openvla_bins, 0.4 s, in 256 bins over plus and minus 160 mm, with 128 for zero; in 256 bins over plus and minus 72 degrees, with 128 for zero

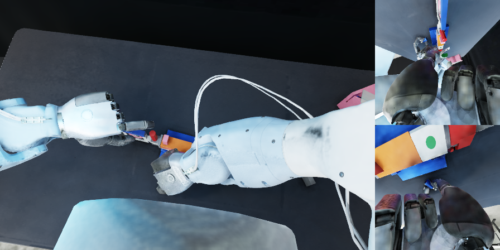R -32 138 761, -4 8 100, 99 -14 5, 13, tips -49 -83 194, -46 -101 194, -27 -76 98, -7 -80 92, 11 -87 83. L -110 12 646, 51 10 85, 74 -56 -38, 39, tips -50 73 198, -49 120 198, -22 76 100, -3 78 94, 16 85 83. Camera 773, 0 -33 -94

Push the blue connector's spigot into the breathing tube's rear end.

128 124 115 128 128 128 0 128 128 128 128 128 128 128 128 128 128 128 128 128 128 128 128 128 128 128 128 128 108 128 128 128 128 128 128 128 128 128 128 128 128 128 128 128
